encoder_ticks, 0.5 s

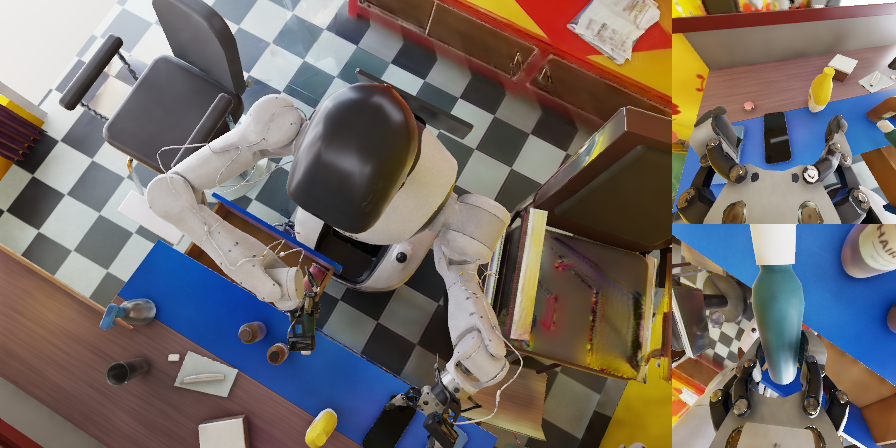R joints 1 -59 -10 -112 15 46 46, 345 10 913, 17 34 -93, 53 -82 -20, 49. L joints 85 -85 -124 -128 51 -32 -63, 452 348 1082, 93 -25 -26, -25 -97 1, 120. Camera 284 68 2112, -17 -10 -98, -49 87 0
2058,1380,1936,768,2219,2573,2576,49,3010,1077,643,590,2623,1685,1335,120

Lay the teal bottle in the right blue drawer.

1993,1542,1869,601,2129,2549,2448,8,3010,1077,643,590,2623,1685,1335,120
